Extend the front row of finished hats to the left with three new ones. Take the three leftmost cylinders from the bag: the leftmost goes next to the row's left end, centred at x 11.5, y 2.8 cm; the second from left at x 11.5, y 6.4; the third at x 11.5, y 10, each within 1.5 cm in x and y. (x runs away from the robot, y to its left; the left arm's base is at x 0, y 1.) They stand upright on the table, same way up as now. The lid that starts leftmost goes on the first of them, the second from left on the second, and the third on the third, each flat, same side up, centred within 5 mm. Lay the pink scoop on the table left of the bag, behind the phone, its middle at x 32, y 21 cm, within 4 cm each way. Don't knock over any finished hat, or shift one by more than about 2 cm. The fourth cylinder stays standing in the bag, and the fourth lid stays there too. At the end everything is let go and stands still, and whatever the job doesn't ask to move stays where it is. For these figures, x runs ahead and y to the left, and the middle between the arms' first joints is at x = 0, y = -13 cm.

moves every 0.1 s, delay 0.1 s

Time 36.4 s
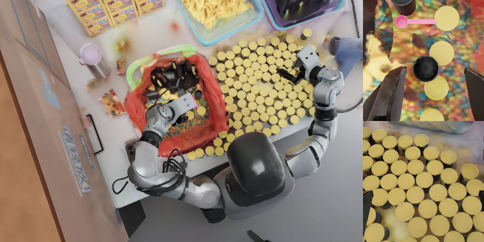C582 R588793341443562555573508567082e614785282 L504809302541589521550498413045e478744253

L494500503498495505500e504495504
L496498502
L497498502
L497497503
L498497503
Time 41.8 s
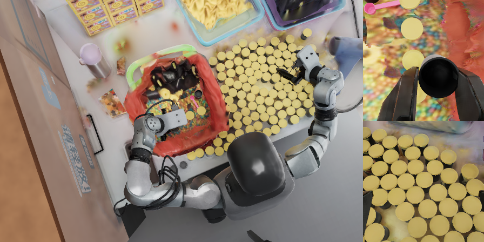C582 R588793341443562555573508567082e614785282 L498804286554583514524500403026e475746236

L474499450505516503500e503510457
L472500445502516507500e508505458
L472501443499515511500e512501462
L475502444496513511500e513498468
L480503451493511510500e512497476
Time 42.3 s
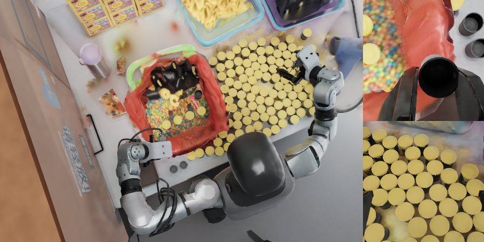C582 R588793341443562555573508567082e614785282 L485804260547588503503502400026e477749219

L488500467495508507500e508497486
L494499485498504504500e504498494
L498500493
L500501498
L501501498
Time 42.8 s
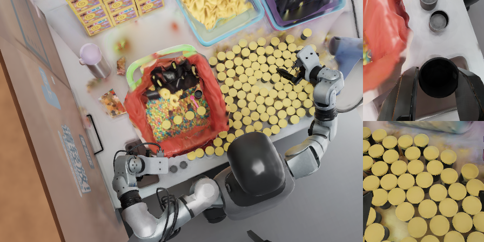C582 R588793341443562555573508567082e614785282 L482804255542591499498500400026e480749214

L501501498
L501501498
hold
hold
hold
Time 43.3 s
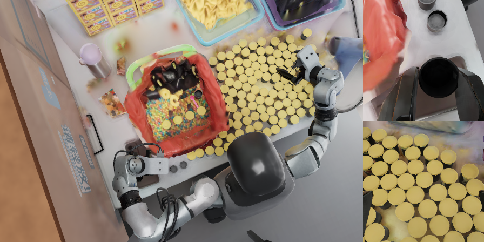C582 R588793341443562555573508567082e614785282 L482804254542591498498499400026e480749214

L502505497
L503510494500498500500
L504514491500497500500
L504515490
L504516490499498500500
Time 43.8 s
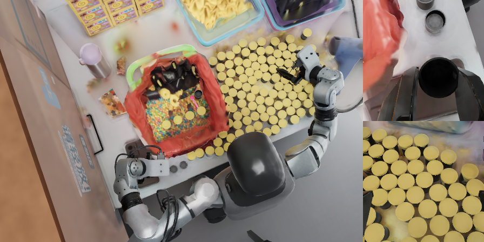C582 R588793341443562555573508567082e614785282 L483808252542591500501500400026e480748213

L505516490499497499500
L505515489499497499500
L504513490
L504514493500495500500
L505516497500491500500
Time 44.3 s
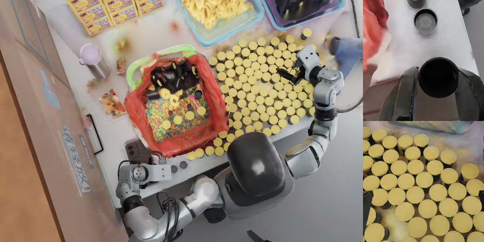C582 R588793341443562555573508567082e614785282 L484814249542591502506500400026e481748212

L506518498499488500500e499495503
L505516498499489499500e498495505
L505515500500489500500
L504513505502488501500
L506517500500487500500
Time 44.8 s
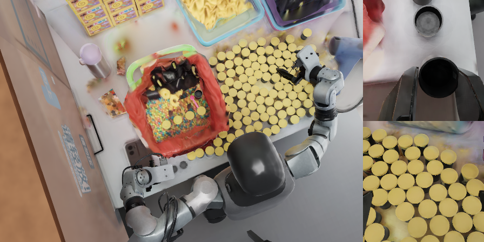C582 R588793341443562555573508567082e614785282 L486820249540591510523500403026e481747213

L505516498499489499500
L505515498499488499500
L504515499499486498500
L503514498499489499500
L501513498499494499500
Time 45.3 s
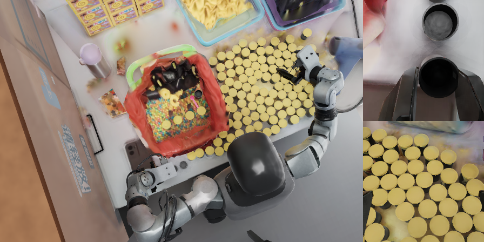C582 R588793341443562555573508567082e614785282 L487827249538591517538501408026e480748214

L499510497
L500507497
L501504496499499499520
L502502497499499499520
L502501497499499499513
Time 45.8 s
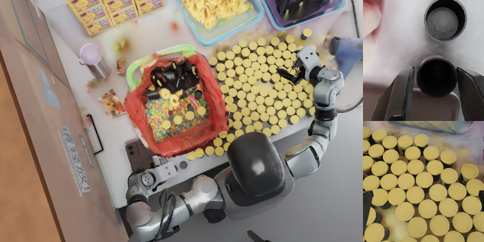C582 R588793341443562555573508567082e614785282 L487829249538591517540501408044e478749216

L502501497
L501501497
L501501497
hold
L500494499499503500500
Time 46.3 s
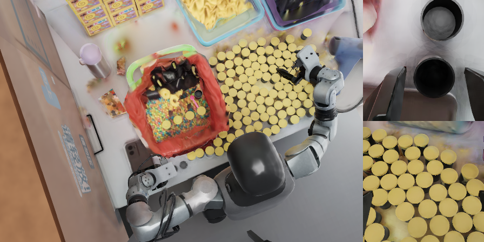C582 R588793341443562555573508567082e614785282 L487829248538591516540499408045e479748216

L500488499499506499500
L501483501500509500500
L502486502501509499500
L500486501501511500500e502494500
L497485501501512499500e500495502
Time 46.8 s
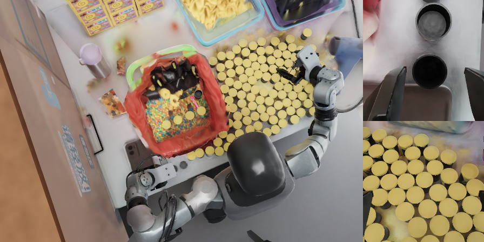C582 R588793341443562555573508567082e614785282 L488824248541590512533497405045e480747214

L494482503502513500500
L493484507504511500500
L495485503502511499500
L495484502501512499500
L494482502502513499500
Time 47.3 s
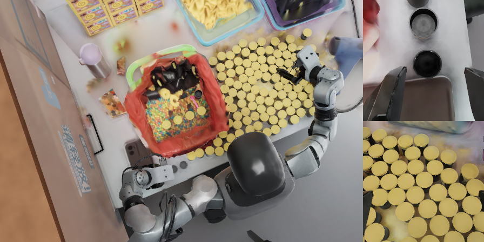C582 R588793341443562555573508567082e614785282 L486817248544589504514498401045e480746214

L495485503502511499500
L495486506502509499500
L495486509501507498500
L494485512501507498500
L494484513501507498500
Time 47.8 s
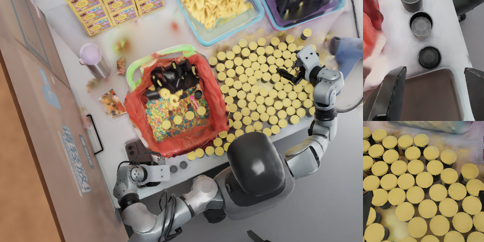C582 R588793341443562555573508567082e614785282 L484812249547588499503497400045e479747215

L494484513502507498500
L495488510502505499500
L496493507502503500500
L498496504
L499497504
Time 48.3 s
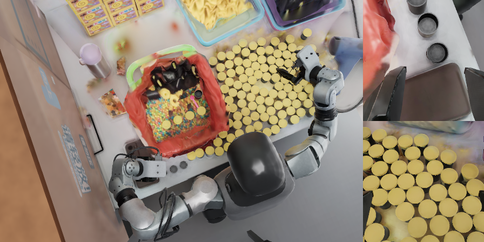C582 R588793341443562555573508567082e614785282 L483809252549587496497497400045e478748218

L499497504
L499498504
L499499503
hold
hold
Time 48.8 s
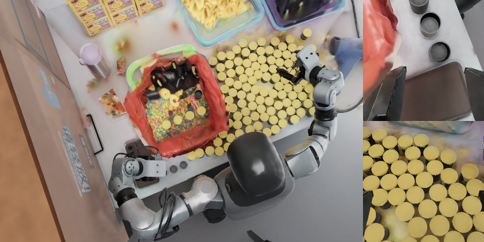C582 R588793341443562555573508567082e614785282 L482808252548588497496498400045e478748218

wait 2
L501500502500499499500e500500500
L501500508501497499500e499501502
L502501515501495499500e497502505
L503503523501492499500e496504508
L504502530502490499500e495504511
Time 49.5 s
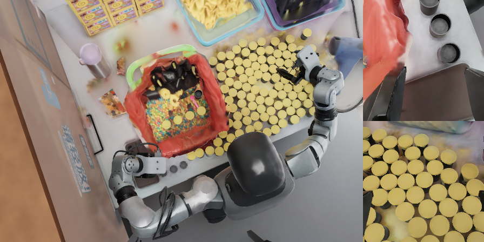C582 R588793341443562555573508567082e614785282 L483808259549587502502501400045e477749221

L506502535502488499500e494505513
L506502537501487499500e494504516
L507500541500486499500e494504519
L507499540499486500500e495502520
L507498538499485502500e496500521
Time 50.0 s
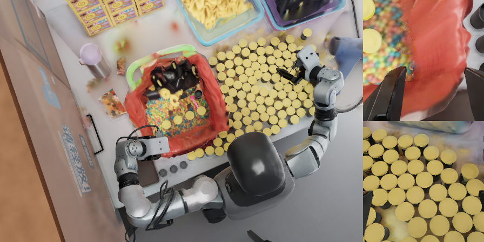C582 R588793341443562555573508567082e614785282 L486809274549586511518503402045e474750227

L506500533497485503500e497498521
L506502526494486504500e498496522
L505503522493487505500e499496522
L503502518494488506500e501495520
L502501515495489506500e501494518
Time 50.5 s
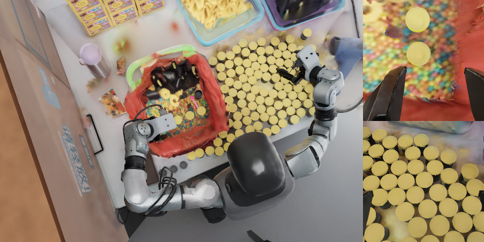C582 R588793341443562555573508567082e614785282 L489808288541590516536500407045e474749236

L500499512495491507500e502494515
L499499508495492507500e502495513
L499499505496495506500e502495510
L500497505499497504500e502496506
L500499502e501498502
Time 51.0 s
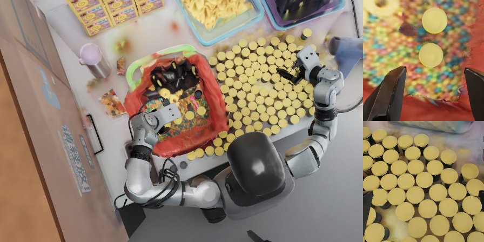C582 R588793341443562555573508567082e614785282 L489807292532594514545498411045e474747242

hold
hold
L500498501
hold
hold
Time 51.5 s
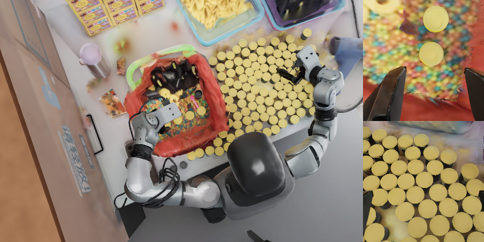C582 R588793341443562555573508567082e614785282 L489808291531594514546498411045e474747242

L499499502
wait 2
L498511502e500503504
L498536504e500512514
L500560502e500521521
L501557500e500522519
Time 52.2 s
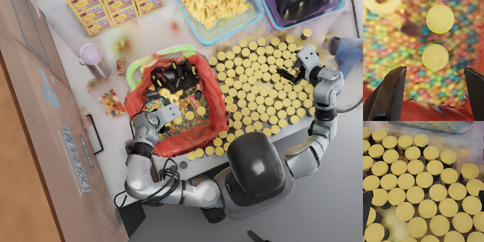C582 R588793341443562555573508567082e614785282 L489818292531594513544498410045e474749245

L500531500e500512509
L498509501
L499502499
hold
hold
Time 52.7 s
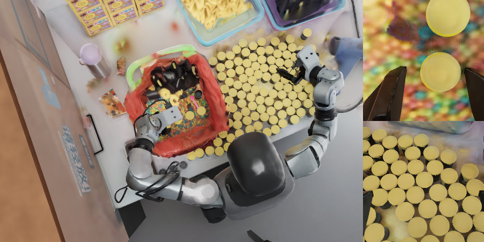C582 R588793341443562555573508567082e614785282 L489826292530594514544499410045e474754249

hold
hold
hold
L500500499500499500475
L500500499500499500475
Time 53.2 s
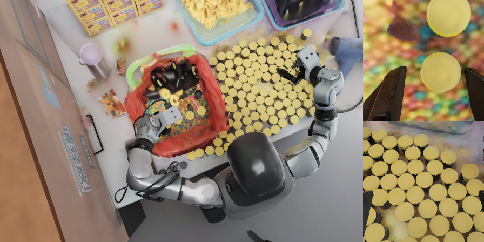C582 R588793341443562555573508567082e614785282 L490826292531594515545499411030e474754249

L499501500500500501486
L499501500500500501495
L499500499500500501495
L500500499500500500495
L499500500500500500505
hold
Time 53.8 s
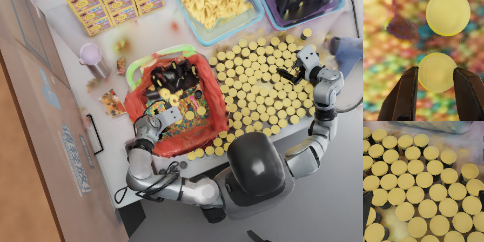C582 R588793341443562555573508567082e614785282 L489826292531594515546499411026e474752247

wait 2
L501488497500502500500e499495495
L503464490499507500500e498484481
L505443482499511500500e499478469
L508449481499511500500e500483470
L507474486499507500500e500493483
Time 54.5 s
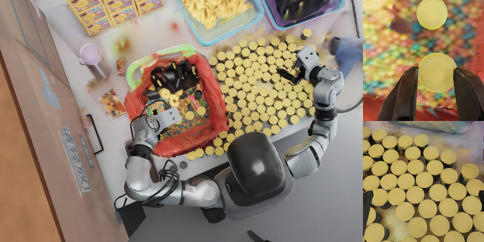C582 R588793341443562555573508567082e614785282 L489810288532594514539500408026e474748242

L505493493499504501500
L502498499
L501498502
L501498502
L501498502
